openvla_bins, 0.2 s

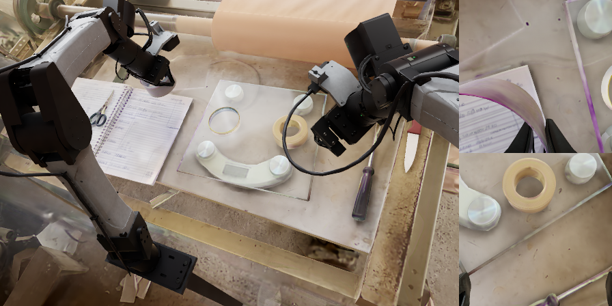R 204 -57 614, -12 15 98, 72 -67 19, 98. L -157 -186 830, 45 23 86, 78 37 -51, 10. Camera 695, -23 -51 -83

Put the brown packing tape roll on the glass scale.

128 128 128 128 128 128 255 169 134 114 131 135 143 0
